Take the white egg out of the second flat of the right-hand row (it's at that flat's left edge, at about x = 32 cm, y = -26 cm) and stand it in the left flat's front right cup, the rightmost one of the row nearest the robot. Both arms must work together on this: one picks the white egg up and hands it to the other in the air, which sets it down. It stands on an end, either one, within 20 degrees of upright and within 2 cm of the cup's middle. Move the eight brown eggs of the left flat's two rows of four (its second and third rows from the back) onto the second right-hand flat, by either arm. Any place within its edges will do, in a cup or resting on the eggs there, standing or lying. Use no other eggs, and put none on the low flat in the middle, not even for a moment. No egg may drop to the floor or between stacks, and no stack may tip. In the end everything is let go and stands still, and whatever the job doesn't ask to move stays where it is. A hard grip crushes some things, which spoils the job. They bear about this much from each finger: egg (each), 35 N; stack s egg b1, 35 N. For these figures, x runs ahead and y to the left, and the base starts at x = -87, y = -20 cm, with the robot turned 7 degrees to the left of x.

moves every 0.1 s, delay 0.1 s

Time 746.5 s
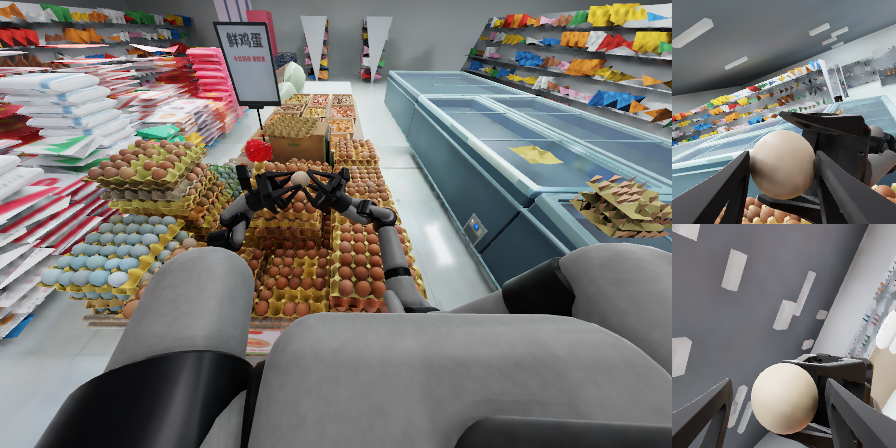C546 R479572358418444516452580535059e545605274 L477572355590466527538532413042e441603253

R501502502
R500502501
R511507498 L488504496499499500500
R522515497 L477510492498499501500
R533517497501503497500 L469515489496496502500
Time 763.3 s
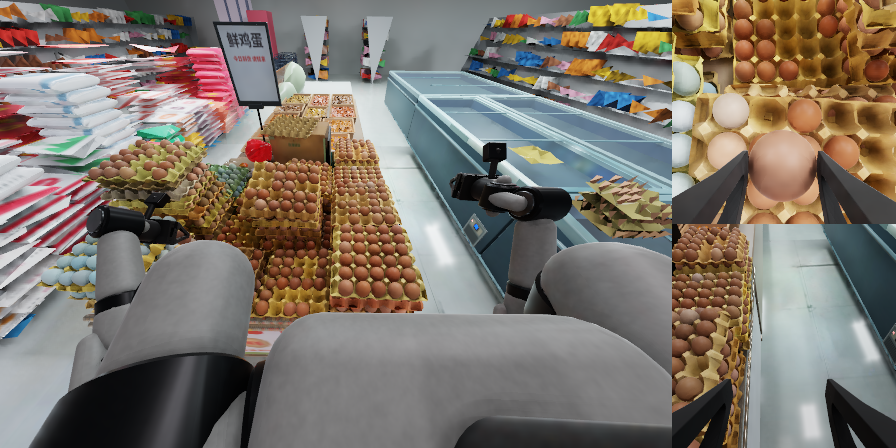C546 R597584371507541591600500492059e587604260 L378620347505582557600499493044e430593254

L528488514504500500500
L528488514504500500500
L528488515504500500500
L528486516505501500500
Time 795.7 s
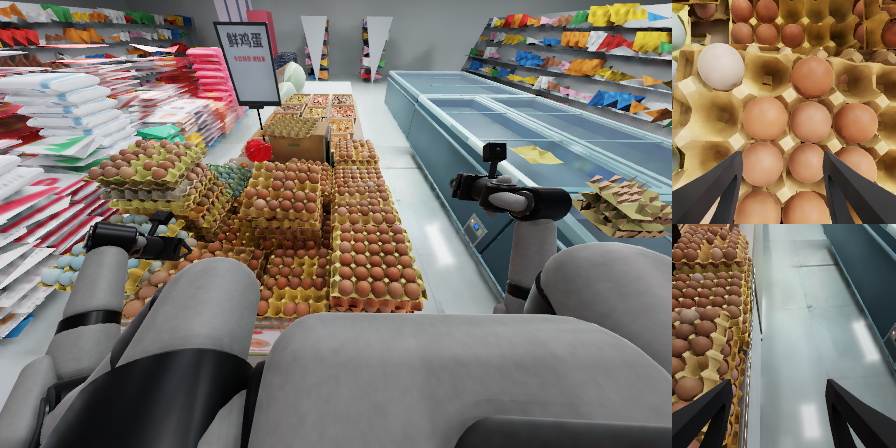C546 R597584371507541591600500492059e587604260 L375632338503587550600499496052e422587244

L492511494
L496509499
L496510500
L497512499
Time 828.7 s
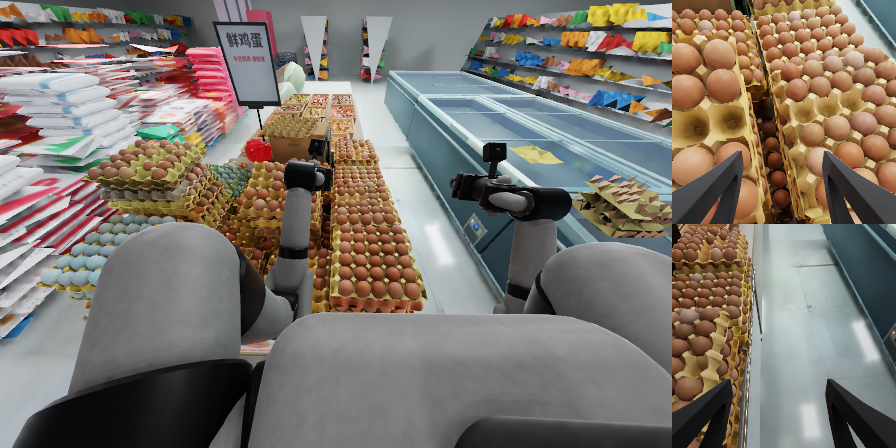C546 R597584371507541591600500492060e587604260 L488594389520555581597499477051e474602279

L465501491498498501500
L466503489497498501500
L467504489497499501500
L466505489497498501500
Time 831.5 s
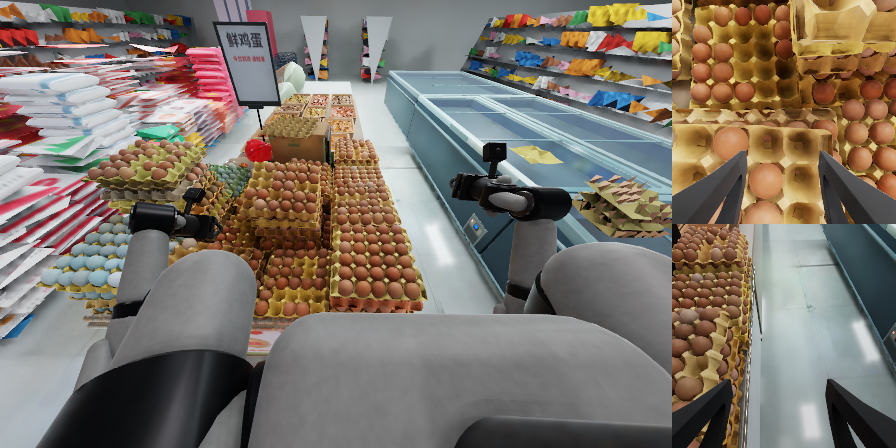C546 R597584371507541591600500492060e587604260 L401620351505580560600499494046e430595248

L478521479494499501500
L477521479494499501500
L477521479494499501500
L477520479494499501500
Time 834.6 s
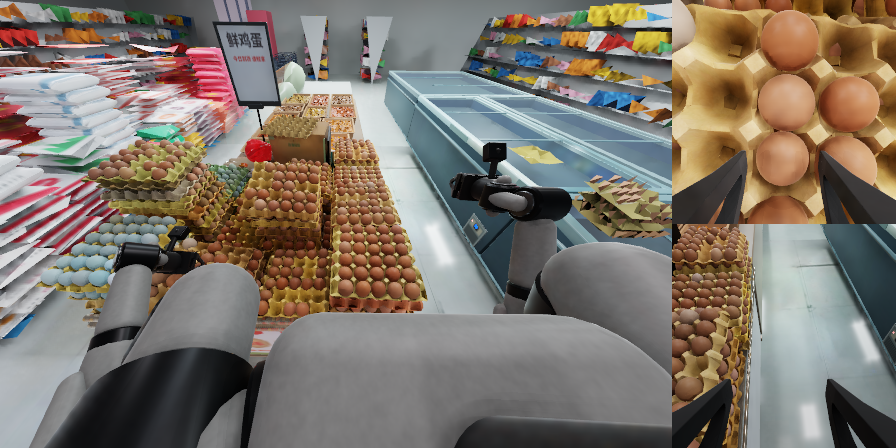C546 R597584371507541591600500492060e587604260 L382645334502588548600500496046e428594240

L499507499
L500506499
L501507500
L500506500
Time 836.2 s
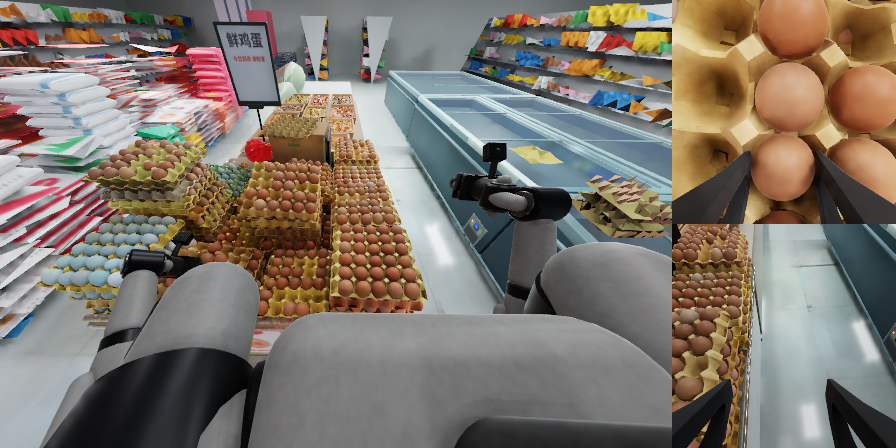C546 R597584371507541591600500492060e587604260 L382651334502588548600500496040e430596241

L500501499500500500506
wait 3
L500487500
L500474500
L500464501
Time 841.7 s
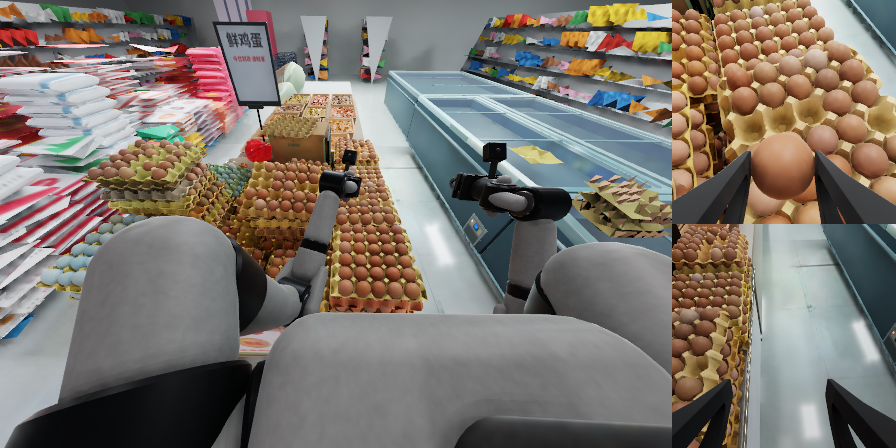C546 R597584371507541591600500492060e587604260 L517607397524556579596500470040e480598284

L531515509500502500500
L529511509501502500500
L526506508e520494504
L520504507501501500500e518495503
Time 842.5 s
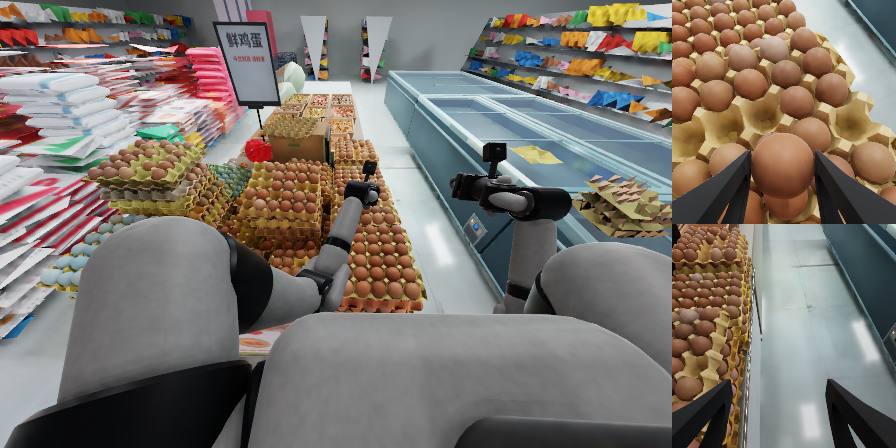C546 R597584371507541591600500492060e587604260 L533618401526558577594501467040e490594287

L509498505
L508497505
L506498504501501499500e510498500
L507499504e510498499
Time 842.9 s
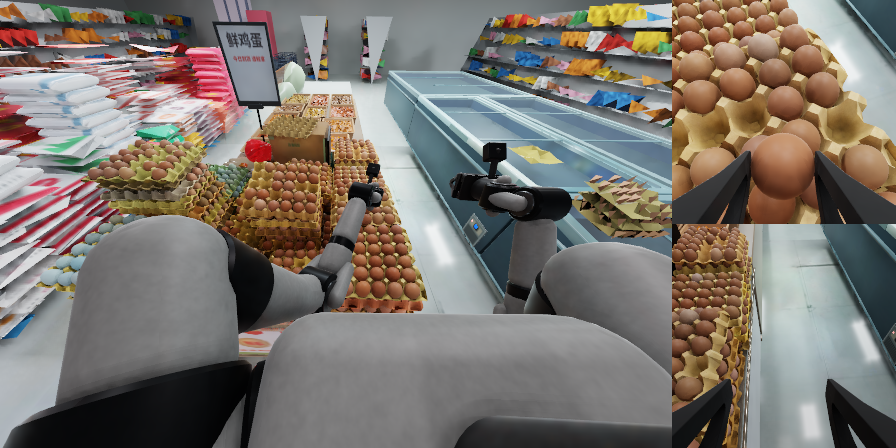C546 R597584371507541591600500492060e587604260 L536620401527558576594501466040e492593288

L509500503
L507499502
L502497502
L500496503
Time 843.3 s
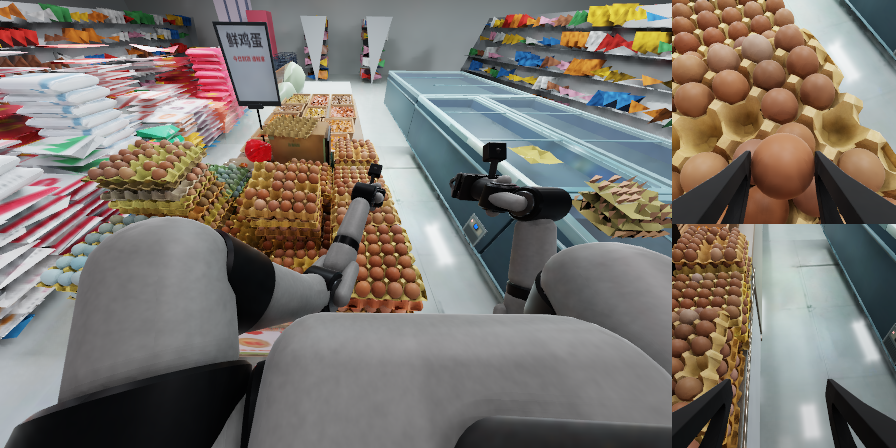C546 R597584371507541591600500492060e587604260 L538621402528558576594500465040e495592288

L500496502
L500496502
L501498501
L501498501
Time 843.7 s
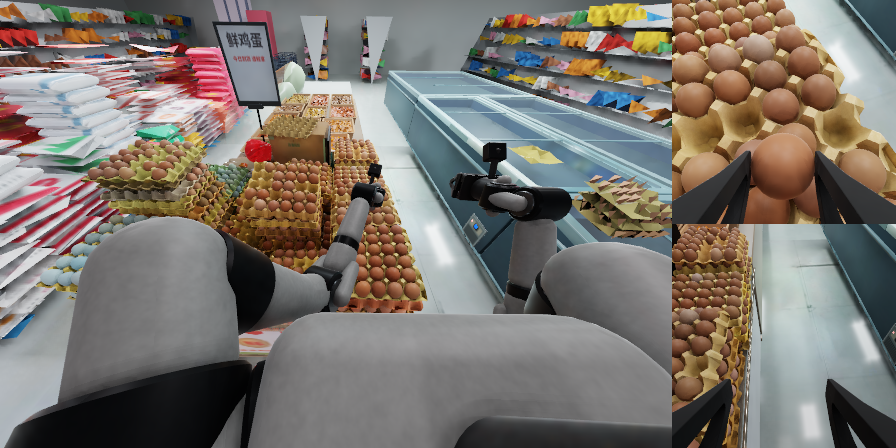C546 R597584371507541591600500492060e587604260 L538620402528558576594500466040e495592288

hold
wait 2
L501508501
L501516501
L501521499
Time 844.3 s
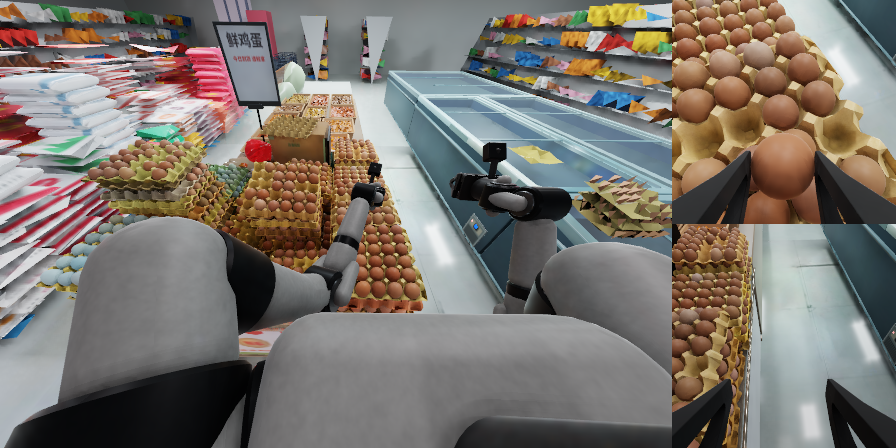C546 R597584371507541591600500492060e587604260 L538621403528557577594500466040e495592288

L500519499
L500512499
L500508499
L500505499500501500514
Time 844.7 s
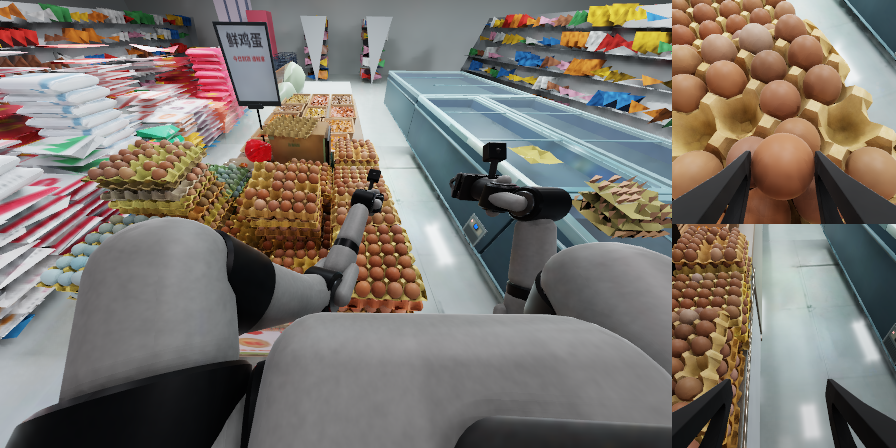C546 R597584371507541591600500492060e587604260 L538626403528557577594500466040e495593288

L500504499500500500506
L500503499
L499504499
L499504499
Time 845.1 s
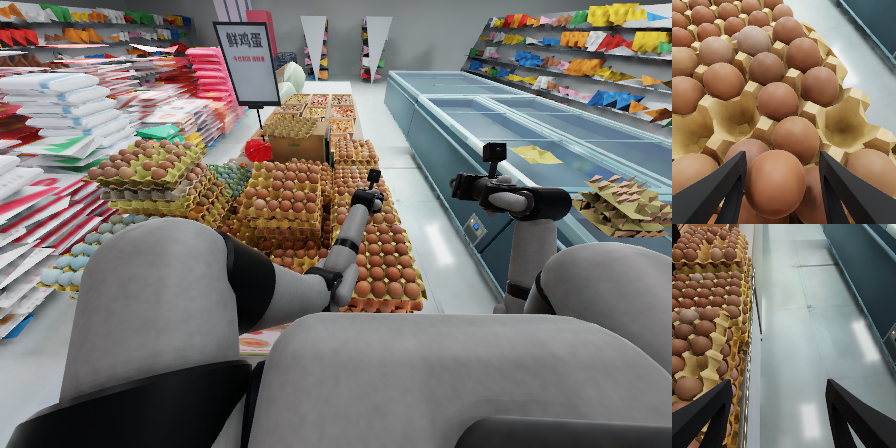C546 R597584371507541591600500492060e587604260 L539626403529556577594500465046e495593287

L499504499
L499504499
L500490496
L500476493
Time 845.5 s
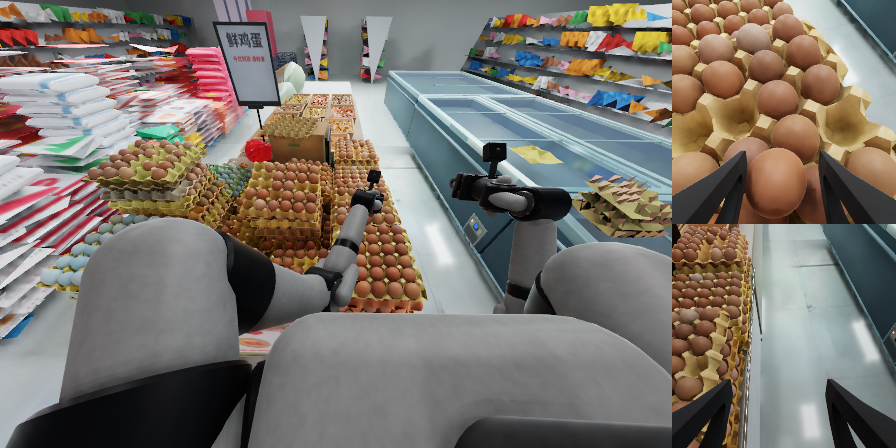C546 R597584371507541591600500492060e587604260 L538627403529557577594500465046e495593287

L498466492
L494466491
L485472491
L477480491500499500500
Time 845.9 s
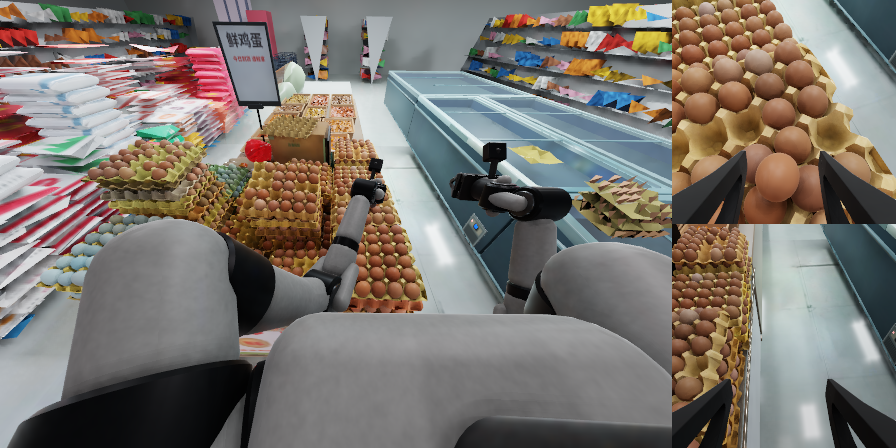C546 R597584371507541591600500492060e587604260 L537613400529556578594500466046e494594286

L472485491500498500500e490509492
L471488491e489509493
L468488493500498500500
L467488493
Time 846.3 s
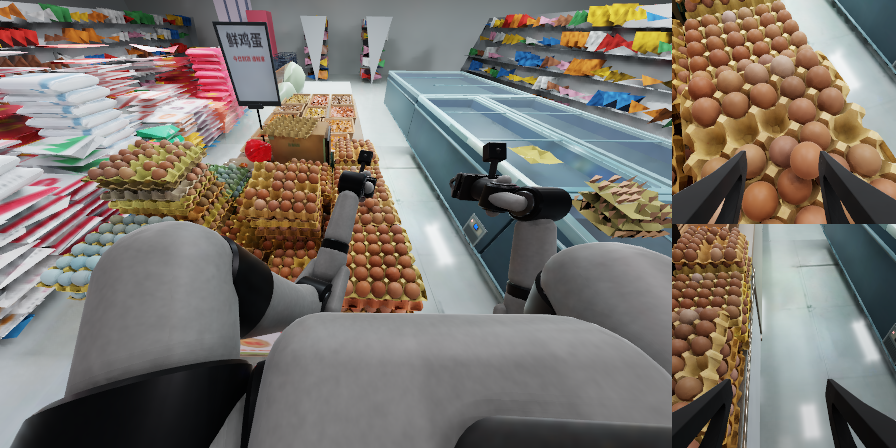C546 R597584371507541591600500492060e587604260 L526605397527555579595499468046e490597284

L469488492500498500500
L468487493
L470488492500499500500
L470489492500499500500
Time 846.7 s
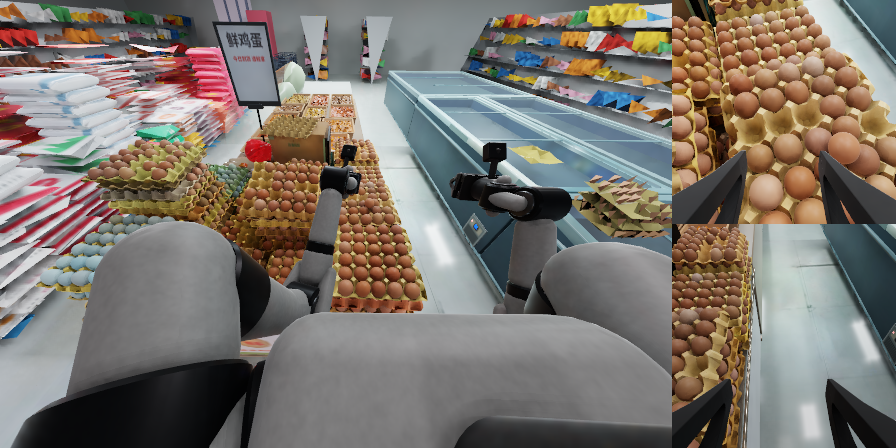C546 R597584371507541591600500492060e587604260 L512600395524555580596500471046e484599282

L470489492500499499500
L468490492
L468492491499499500500
L469493491499498501500
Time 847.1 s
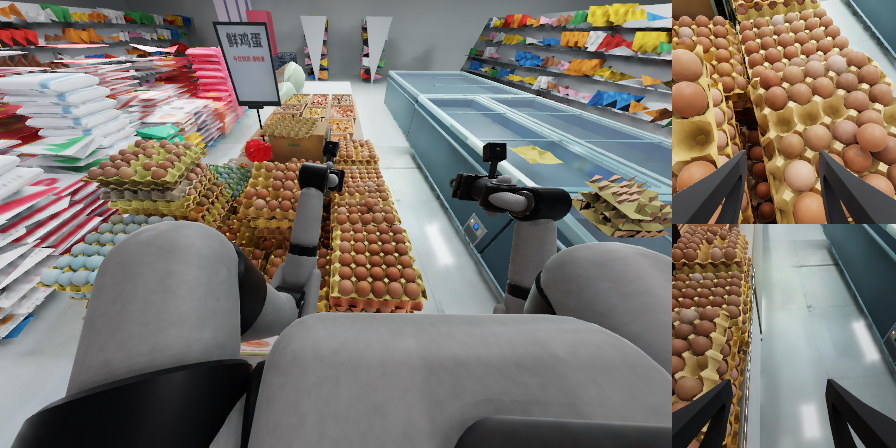C546 R597584371507541591600500492060e587604260 L498596392522554581597500474046e477601281

L469494490
L469495490499499500500
L468498490498499500500
L470500489497500500500
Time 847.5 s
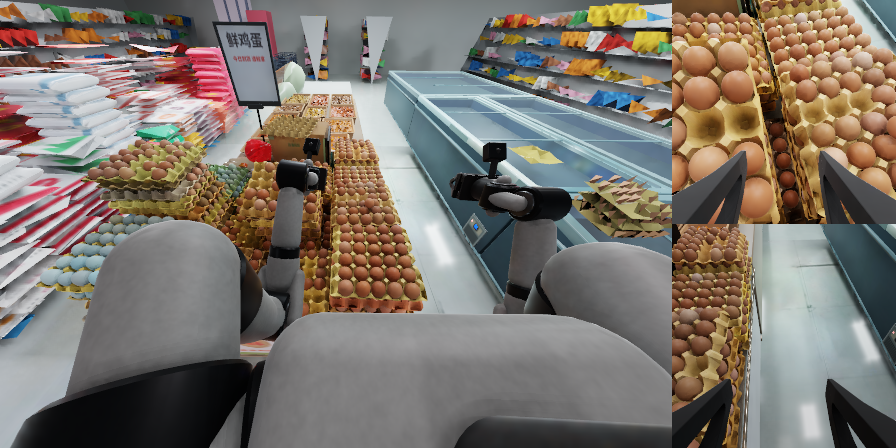C546 R597584371507541591600500492060e587604260 L484594389519555582597500477046e470601279

L468502489497499500500
L468503489
L470505488497499500500
L469506487496499500500
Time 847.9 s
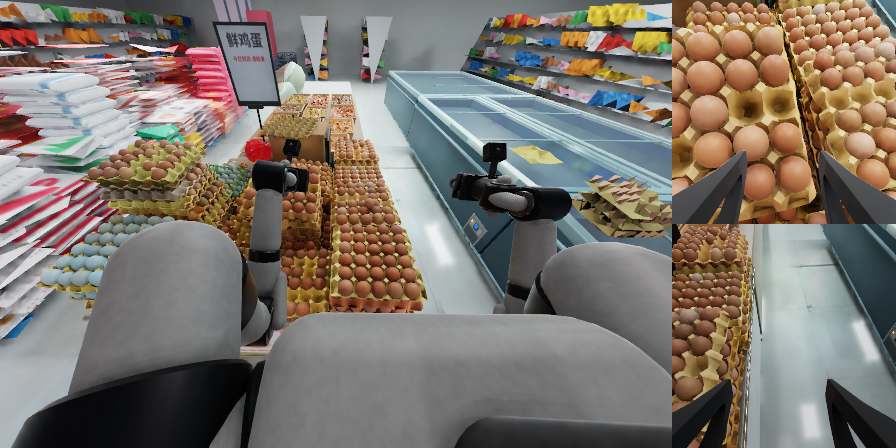C546 R597584371507541591600500492060e587604260 L470594385517557581598500480046e462602277

L470505488497499500500e475497491
L470505489497499500500
L468506489497498501500
L468505489497499501500
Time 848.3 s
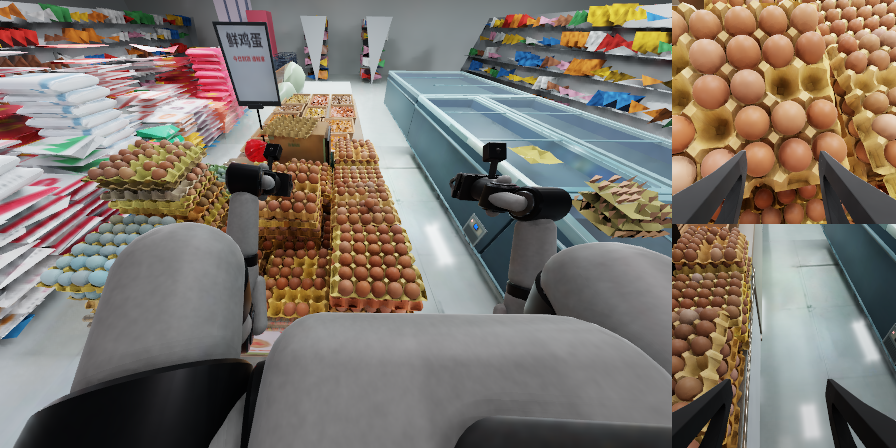C546 R597584371507541591600500492060e587604260 L457596381514560579598499483046e453601273

L470506488497500500500
L469506488497499500500
L470508488497499500500
L472509488496500500500
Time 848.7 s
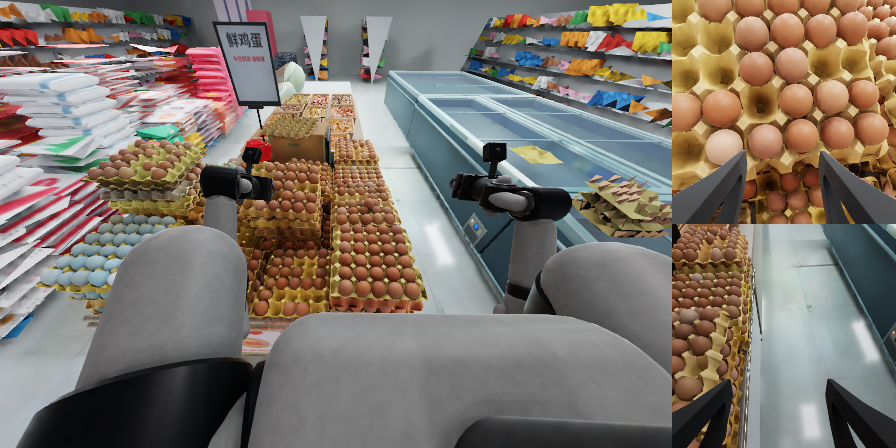C546 R597584371507541591600500492060e587604260 L443597377512562577599500486046e446600269

L471511488496499500500
L471510488496499501500
L472512487496500500500e480492485
L472513487496500500500e480492485
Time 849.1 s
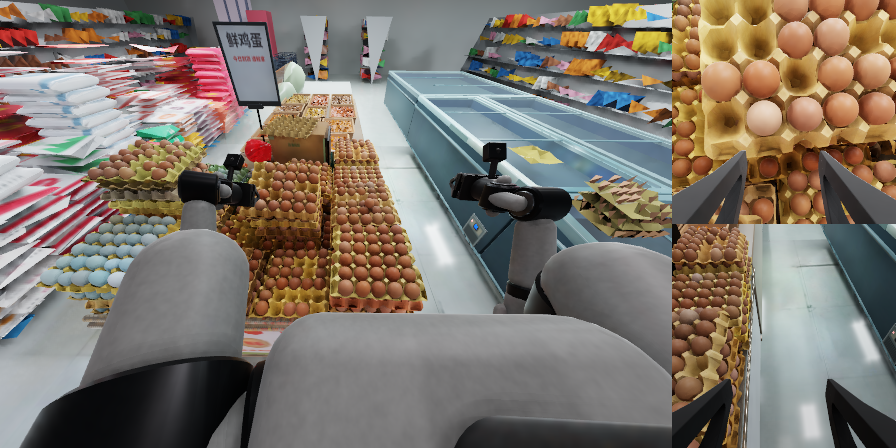C546 R597584371507541591600500492060e587604260 L430601372510566574599499487046e440598264

L469515486495498501500
L472516486495498501500
L475517485495500500500
L475518485495500500500
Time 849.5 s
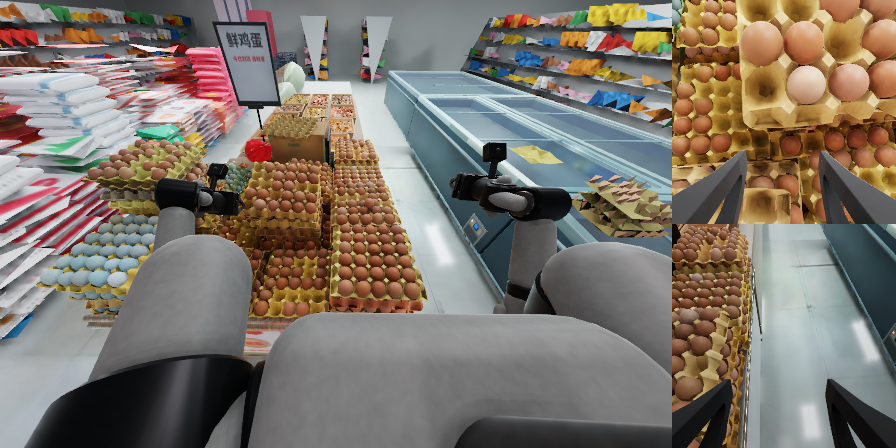C546 R597584371507541591600500492060e587604260 L418607367507571570600500490046e434595259

L475519484494499500500
L477519485494499500500
L477519485494500500500
L478520485494500500500
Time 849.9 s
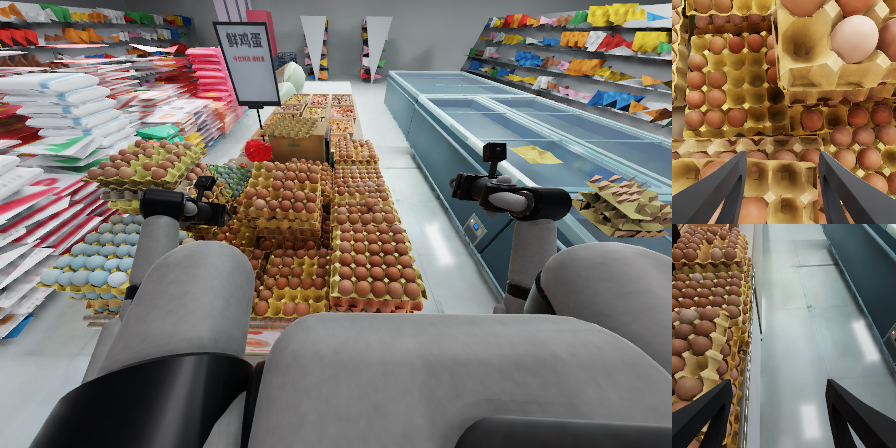C546 R597584371507541591600500492060e587604260 L407615360505576564600500492046e430593254

L478522484494499500500
L479522484494499500500
L477522483494499500500
L477521484494499500500
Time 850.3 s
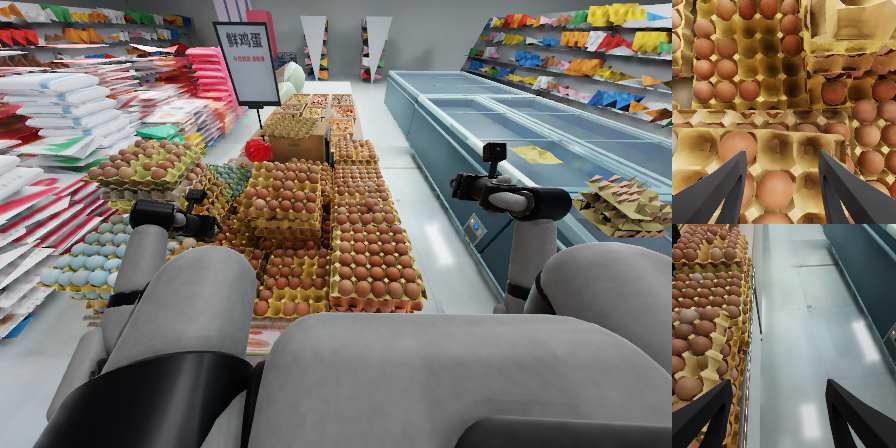C546 R597584371507541591600500492060e587604260 L398624354504581558600499494046e427591251

L477521484494499501500e490490494
L478521484494499501500e490490495
L488513491496500500500
L492515494497500500500
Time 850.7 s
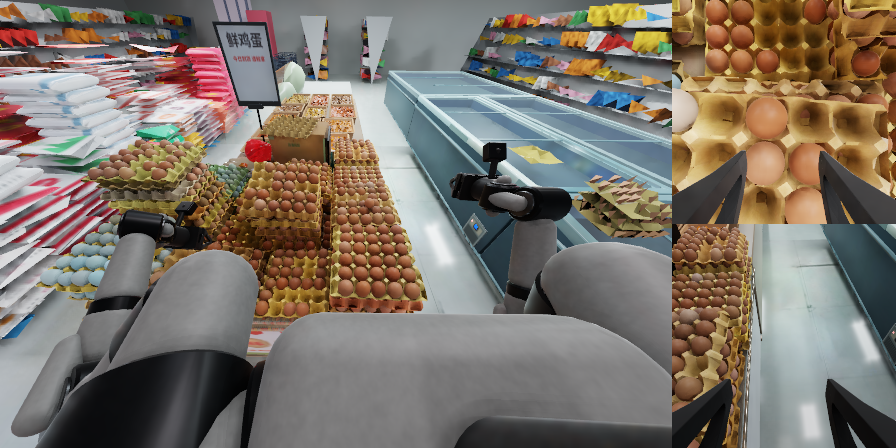C546 R597584371507541591600500492060e587604260 L388632348502586551600500497046e424588249

L493517495497500500500
L492519493497500500500
L495509497
L497508499
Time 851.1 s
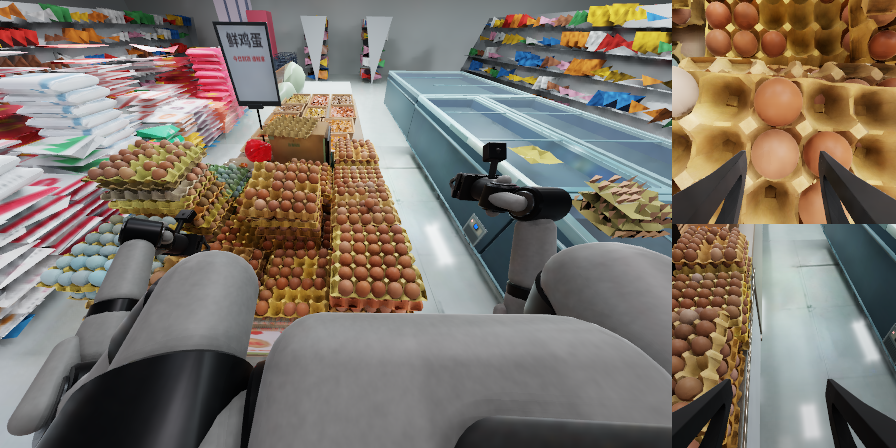C546 R597584371507541591600500492060e587604260 L385638345502587549600500497046e423588248

L499511499
L500513498498500500500
L500510499
L500508500
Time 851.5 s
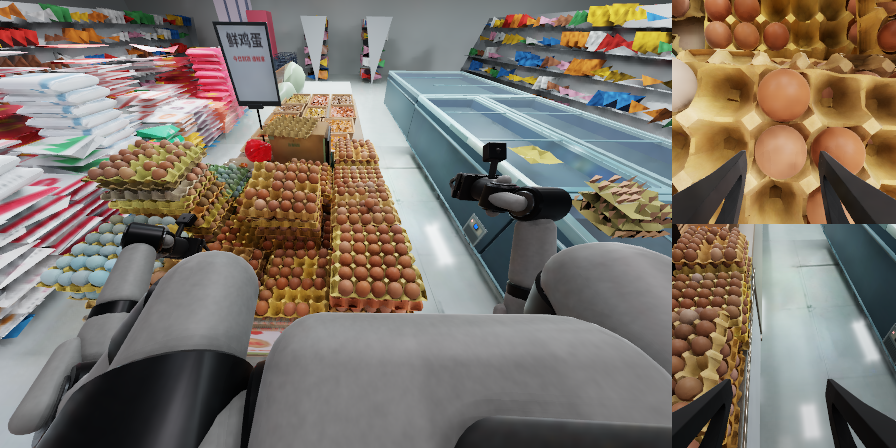C546 R597584371507541591600500492060e587604260 L384642344502588547600500496046e423588248

L499505502
L499506502
L500507501
L500504501
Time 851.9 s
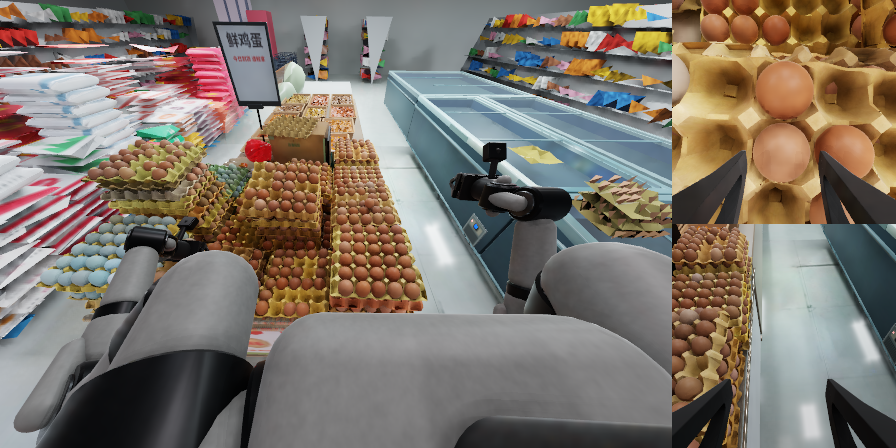C546 R597584371507541591600500492060e587604260 L384645344502588547600500496046e424589249

L501501502
hold
hold
hold
hold
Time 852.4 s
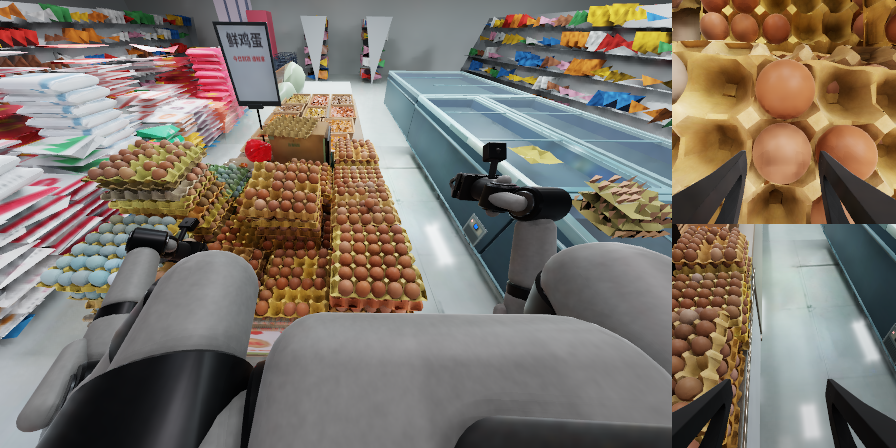C546 R597584371507541591600500492060e587604260 L384645344502588547600500496046e424589249

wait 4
L499503501
L499506501
L499505501
L500505500
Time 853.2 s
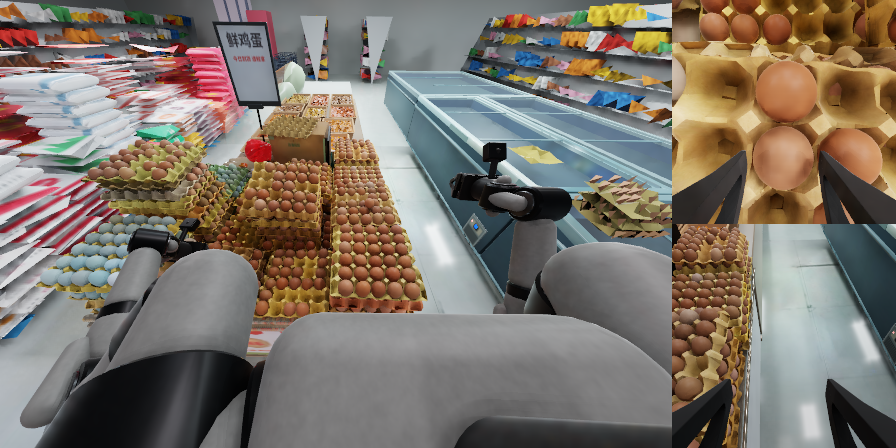C546 R597584371507541591600500492060e587604260 L384647344502588547600500496046e424589249

L500505500
L500505500
L500506500
L499505501
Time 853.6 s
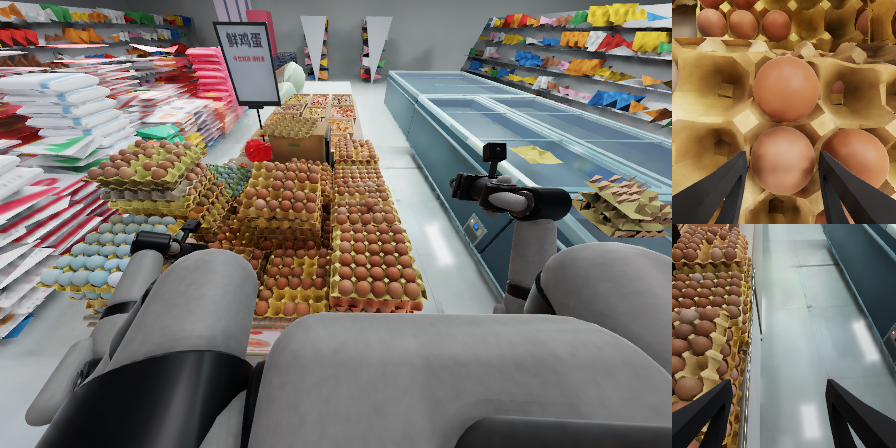C546 R597584371507541591600500492060e587604260 L383649344502588547600500496046e425589250

L500505500
L500505500
L500503500500500500495
L500501499500499499495
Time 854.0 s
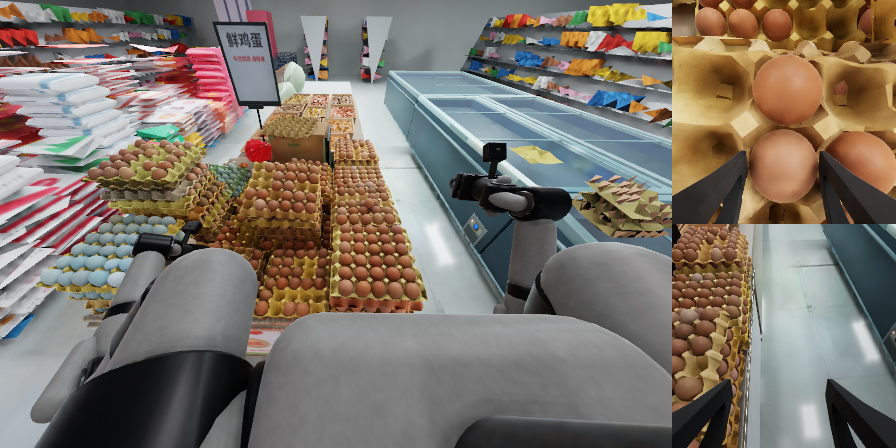C546 R597584371507541591600500492060e587604260 L383650345502588547600500496045e425590250

L500501499500499499492
L500501499499500500495
L500501498499500500495
L500501499500500500506
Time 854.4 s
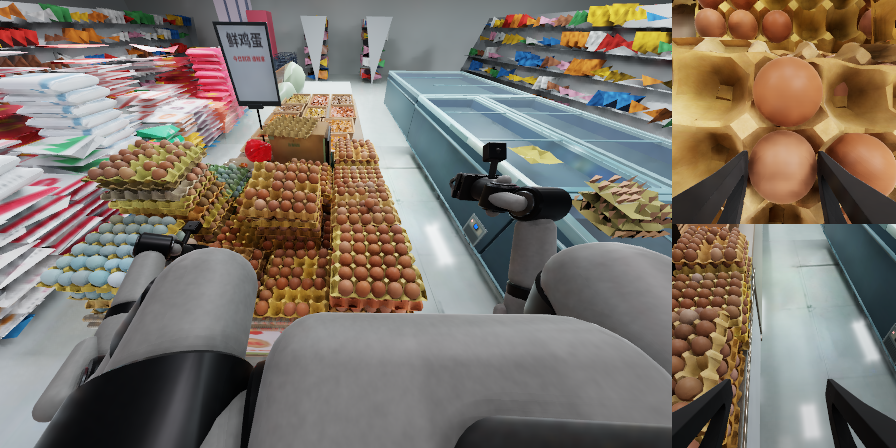C546 R597584371507541591600500492060e587604260 L383650345502588547600500496044e425590250

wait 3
L500487500
L500475500
L500465501
L502463502
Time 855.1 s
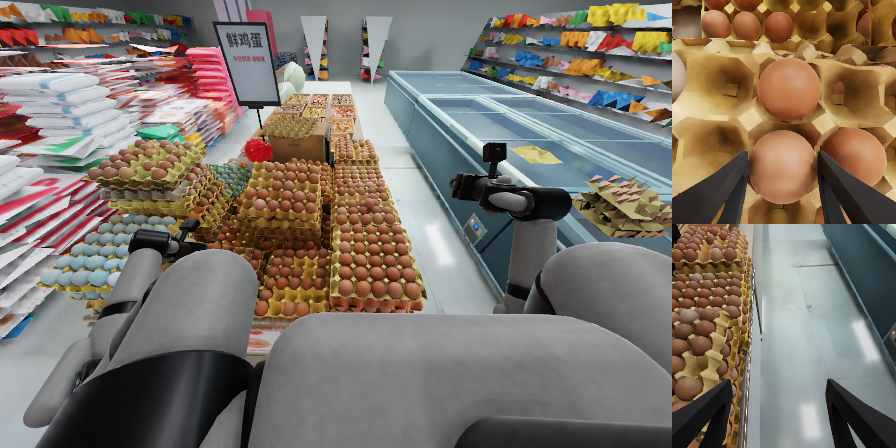C546 R597584371507541591600500492060e587604260 L383645344501588547600501497044e424589249

L508465505502501499500
L513468507503501499500
L520474511504502498500
L524477515505502498500
